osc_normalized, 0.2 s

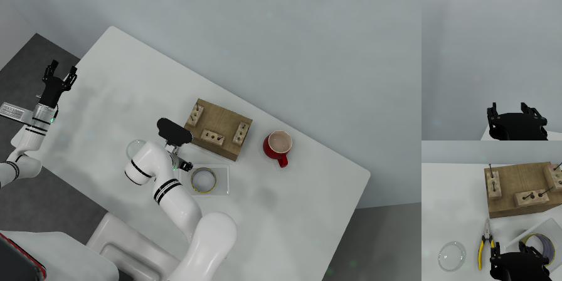R 386 -50 92, 27 0 -96, 0 -100 0, 49. L 453 421 176, 98 16 14, 16 -99 5, 62. Camera 258 -222 986, 25 13 -96, 49 -87 1

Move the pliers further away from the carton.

[0.029, 0.117, -0.002, 0.002, -0.027, -0.005, -0.61, 0.000, 0.000, 0.000, 0.000, 0.000, 0.000, -1.00]
